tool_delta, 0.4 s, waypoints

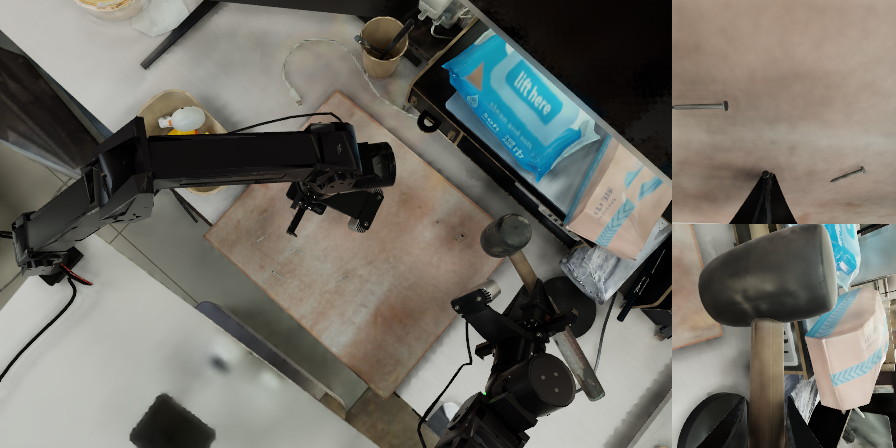R 274 879 68, 35 49 80, 51 -81 27, 20. L -41 994 237, -19 98 9, -46 0 -89, 1. Camera 1022, 0 98 18, 100 0 0

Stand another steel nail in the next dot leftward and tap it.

R502500497502501499480 L499499493500501499499
